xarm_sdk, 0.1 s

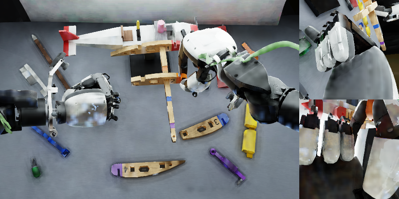R 532 -23 106, -6 71 -70, -99 -11 -3, 10, tips 39 89 67, 40 55 72, 25 72 4, 40 72 -9, 54 69 -26. L 547 178 35, 49 -10 -87, -21 -98 0, 30, tips 30 -96 69, 31 -43 70, 17 -69 6, 31 -69 -8, 46 -70 -20. Camera 169 52 745, 44 0 -90, 0 -100 0
right.set_servo_cartesian([531.7, -22.9, 106.2, -177.6, 45.4, -82.1])
right.set_gripper_position(83)
right.move_thumb(38.6, 89.2, 66.7)
right.move_index(40.0, 55.0, 72.2)
right.move_middle(25.1, 72.4, 4.1)
right.move_ring(39.5, 72.3, -8.6)
right.move_little(54.5, 68.8, -25.6)
left.set_servo_cartesian([547.1, 177.8, 34.8, -179.9, -29.7, -12.0])
left.set_gripper_position(259)
left.move_thumb(30.1, -95.7, 68.9)
left.move_index(31.2, -42.6, 70.1)
left.move_middle(17.4, -68.8, 5.9)
left.move_ring(31.5, -69.0, -7.6)
left.move_little(45.9, -69.7, -20.4)

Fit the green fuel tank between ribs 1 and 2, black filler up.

right.set_servo_cartesian([531.7, -23.1, 106.0, -177.6, 45.4, -82.1])
right.set_gripper_position(0)
right.move_thumb(38.7, 89.3, 66.7)
right.move_index(40.0, 54.9, 72.3)
left.set_servo_cartesian([547.3, 177.8, 35.0, -179.8, -29.8, -12.0])
left.set_gripper_position(0)
left.move_thumb(31.1, -89.4, 67.0)
left.move_index(30.9, -48.1, 67.8)
